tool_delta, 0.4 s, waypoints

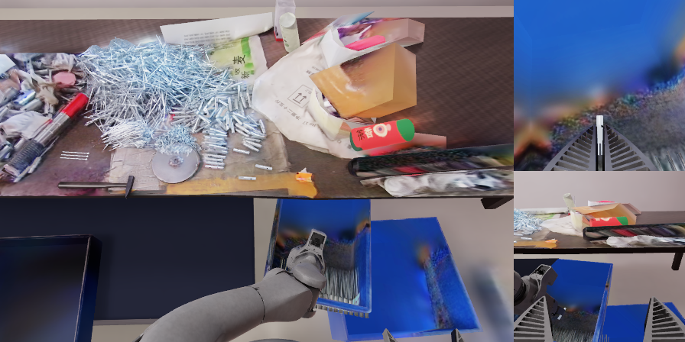R 313 624 17, 0 36 93, 100 1 0, 119. L 170 912 264, 20 85 49, 92 0 -39, 6. Camera 964, 1 86 52, 100 -1 0

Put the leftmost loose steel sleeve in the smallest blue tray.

L486504519500500500494
